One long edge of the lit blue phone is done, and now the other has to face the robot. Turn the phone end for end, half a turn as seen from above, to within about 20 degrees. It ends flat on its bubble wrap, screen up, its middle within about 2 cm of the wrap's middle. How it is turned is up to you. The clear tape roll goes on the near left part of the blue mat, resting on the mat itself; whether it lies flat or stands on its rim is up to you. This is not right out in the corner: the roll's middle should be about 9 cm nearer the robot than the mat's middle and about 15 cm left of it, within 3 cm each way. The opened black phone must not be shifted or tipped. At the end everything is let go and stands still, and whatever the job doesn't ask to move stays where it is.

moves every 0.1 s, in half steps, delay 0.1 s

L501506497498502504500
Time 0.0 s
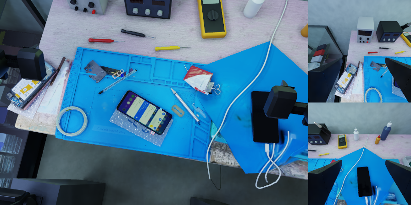C575 R577643301511563577599501485087 L423643326512564576599499485087

L503510493494506506500
L511536483483520521490
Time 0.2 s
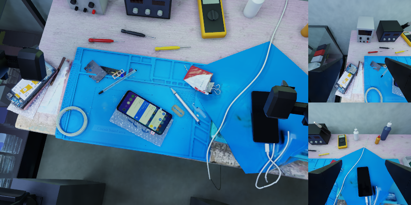C575 R577643301511563577599501485086 L423644326512565575599500484086

L514558474471534533490
L518582465462546541486
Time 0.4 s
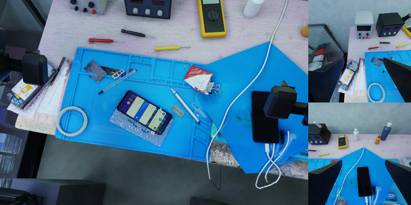C575 R577643301511563577599501485086 L424648324512571570597507476076

L520592461459552543493
L521598460457558540485
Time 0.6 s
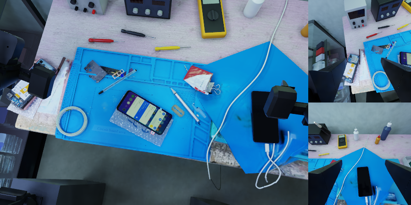C575 R577643301511563577599501485086 L425654321512579561592514464069

L520600458456560538494
L519598459457564533485
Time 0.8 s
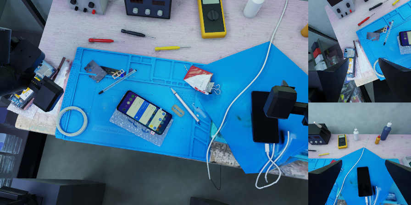C575 R577643301511563577599501485086 L428666316510590542576520439054

L520598458455566530495
L518598462458560523488
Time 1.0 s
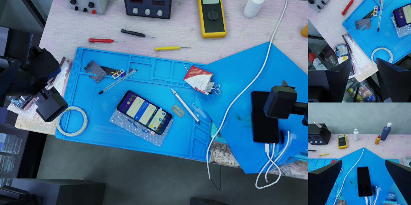C575 R577643301511563577599501485086 L430673313508595530563518425049

L518596465462554518500
L510584479476534511493
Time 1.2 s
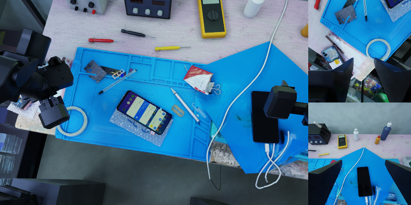C575 R577643301511563577599501485086 L432683309504599513543510410041

L505572490487518506500
L502544496496506501500
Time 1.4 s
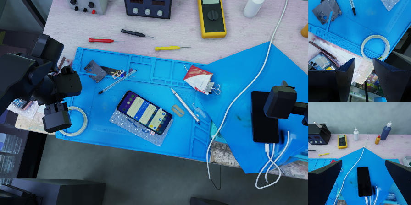C575 R577643301511563577599501485086 L433694306500600502528502404034

L502522499
L503506501
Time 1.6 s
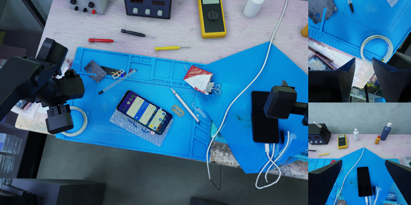C575 R577643301511563577599501485086 L433698306500600501527501404033

hold
hold
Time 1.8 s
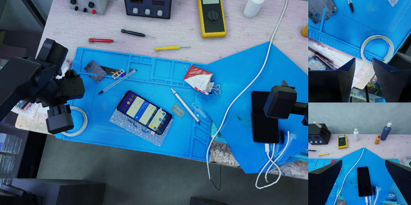C575 R577643301511563577599501485086 L433698306500600501527501404033

hold
L499506503
L499512503
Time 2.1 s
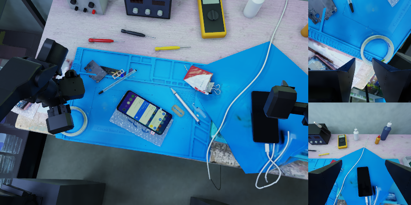C575 R577643301511563577599501485086 L433698306500600501527501404033

L499520503
L499528503
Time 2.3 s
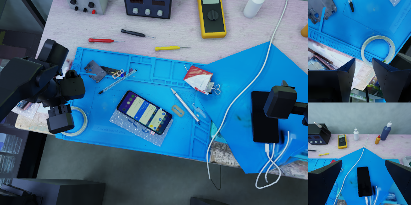C575 R577643301511563577599501485086 L433700306500600501527501404033

L499532503
L500534500
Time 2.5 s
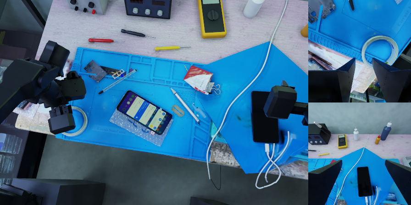C575 R577643301511563577599501485086 L433703307500600501527501404033

L500530500
L500528500
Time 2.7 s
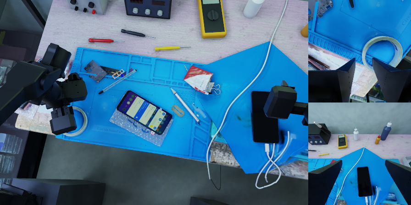C575 R577643301511563577599501485086 L433706307500600501527501404033

L500522500
L500516500
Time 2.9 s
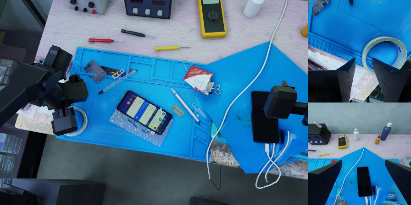C575 R577643301511563577599501485086 L433709307500600501527501404033

L500510500
L500504500
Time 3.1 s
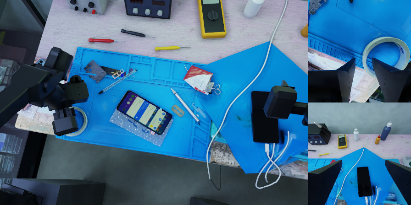C575 R577643301511563577599501485086 L433710307500600501527501404033

L500502500501500502467
L500502500501500502467
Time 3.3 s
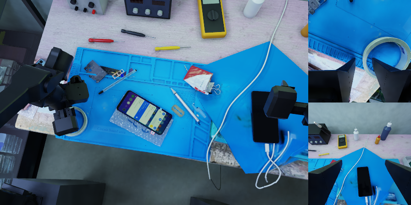C575 R577643301511563577599501485086 L433710307500600501527501404026

L501502497500500500482
L499500498500500500494
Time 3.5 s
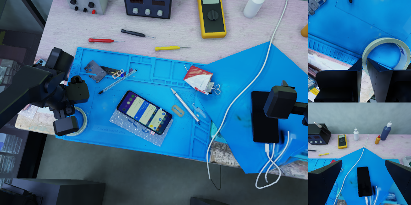C575 R577643301511563577599501485086 L433710307500600501527501404007

L500500500498500501494
L500500500500500500494
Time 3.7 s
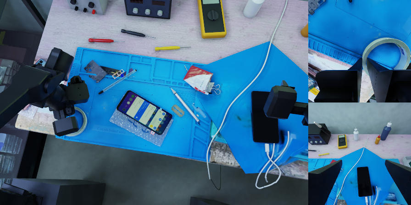C575 R577643301511563577599501485086 L433711307500600501527501404007

L500494500
L502488499
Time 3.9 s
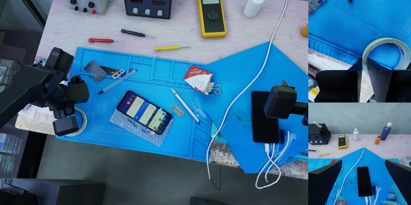C575 R577643301511563577599501485086 L433710307500600501527501404007

L500480500
L500474500
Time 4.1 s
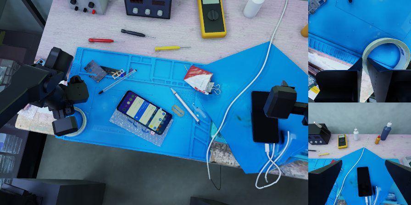C575 R577643301511563577599501485086 L433709307500600501527501404007

L499478503
L501482502
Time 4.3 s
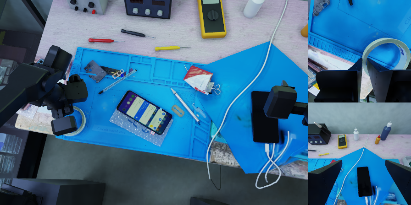C575 R577643301511563577599501485086 L433707307500600501527501404007

L500490500
L500496500
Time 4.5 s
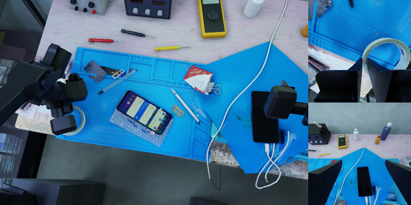C575 R577643301511563577599501485086 L433705307500600501527501404007

hold
hold
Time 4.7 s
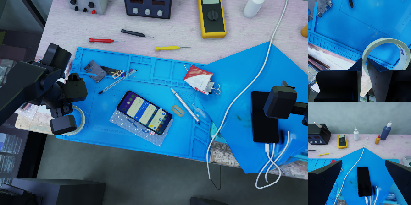C575 R577643301511563577599501485086 L433705307500600501527501404007

L510498501
L521498503
L535500503
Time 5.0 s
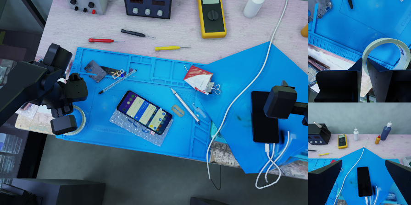C575 R577643301511563577599501485086 L434705307500600501527501404007

L544502502
L539508501
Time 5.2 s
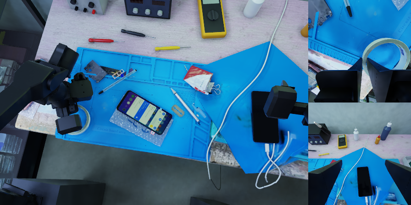C575 R577643301511563577599501485086 L436705307500600501527501404007

L530514502
L514518503
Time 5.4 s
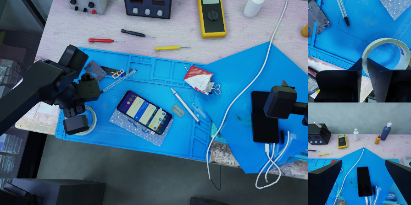C575 R577643301511563577599501485086 L442706307500600501527501404007

L506518501
L498516501
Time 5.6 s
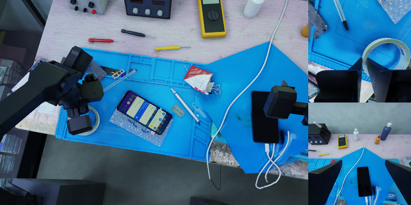C575 R577643301511563577599501485086 L443708307500600501527501404007

L500514500
L500508500
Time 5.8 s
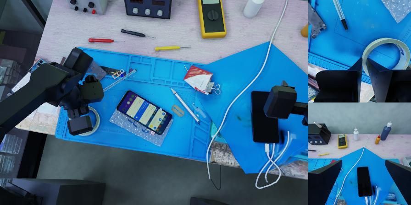C575 R577643301511563577599501485086 L443710307500600501527501404007

L501504502
L500500500500500500524
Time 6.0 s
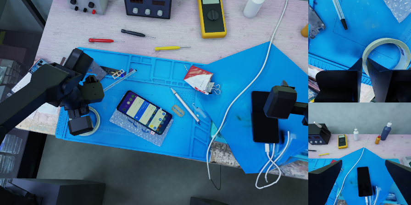C575 R577643301511563577599501485086 L443710307500600501527501404007

L501500502500500500524
L500500500500500500520
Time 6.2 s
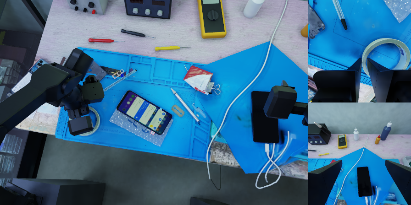C575 R577643301511563577599501485086 L443710307500600501527501404010

hold
hold
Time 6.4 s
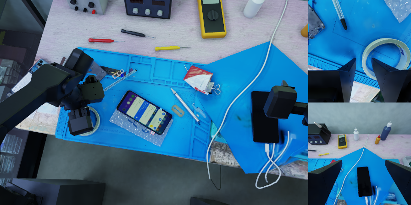C575 R577643301511563577599501485086 L443711307500600501527501404030

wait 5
L500494500
L500488500
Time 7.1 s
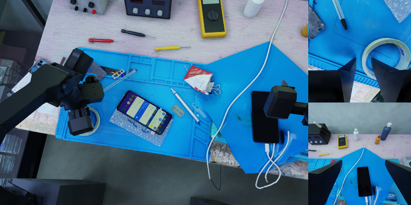C575 R577643301511563577599501485086 L443710307500600501527501404030

L500476500
L500468500
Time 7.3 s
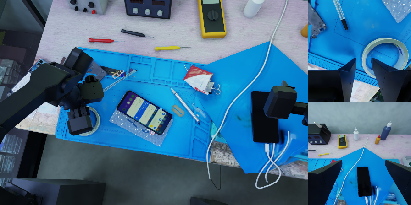C575 R577643301511563577599501485086 L443709307500600501527501404030

L507462500500504500500
L512462497498508501500
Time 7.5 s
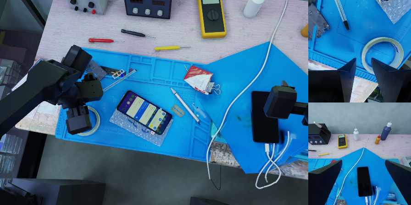C575 R577643301511563577599501485086 L443705307500600501527501404030

L540470495500520500515
L563480495500532500515
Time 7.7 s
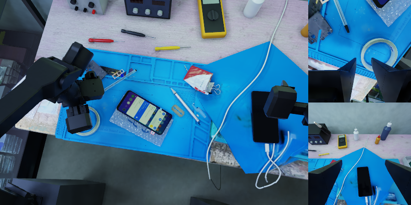C575 R577643301511563577599501485086 L445702307500600501523501403034

L586490492500542500519
L591496493500546500511
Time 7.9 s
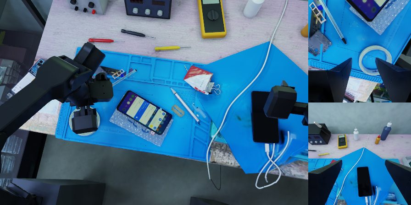C575 R577643301511563577599501485086 L452700306500600501511501401049

L595500493500548500520
L595500493501548502512
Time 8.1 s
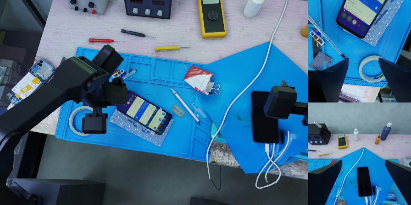C575 R577643301511563577599501485086 L460700306500600501499501400060

L594500491501548502516
L595500493500548500508
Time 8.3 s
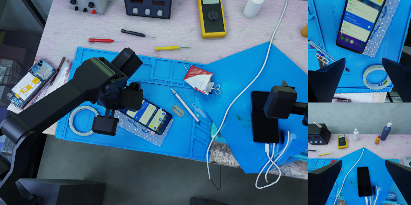C575 R577643301511563577599501485086 L472700305500600501478501403075

L587500494498544501510
L578498492498540501500
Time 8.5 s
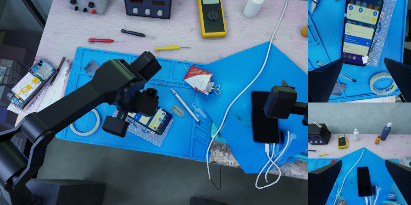C575 R577643301511563577599501485086 L481700304500600501462501408084

L549500494500526500500
L527500497500514500500
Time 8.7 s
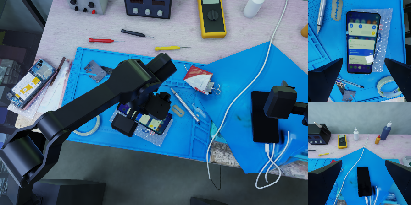C575 R577643301511563577599501485086 L488700303500600500450500413085

L507502500
hold
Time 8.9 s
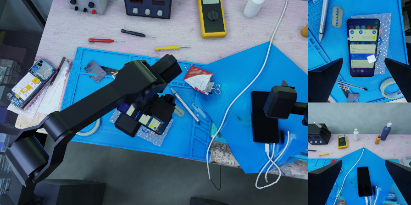C575 R577643301511563577599501485086 L490700303500600500447500415085

hold
hold
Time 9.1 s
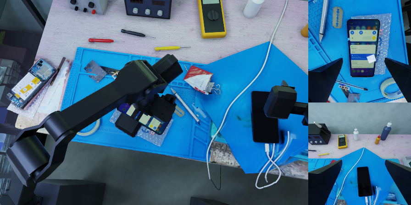C575 R577643301511563577599501485086 L490700303500600500447500415085

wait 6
L500504500
L500510500
L498516501
L498524501500498500500
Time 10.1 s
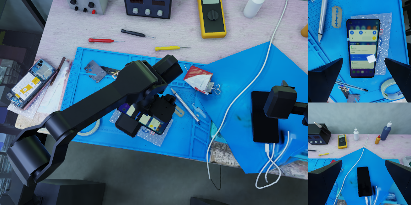C575 R577643301511563577599501485086 L490702303500600500447500415085

L501526502
L501528502
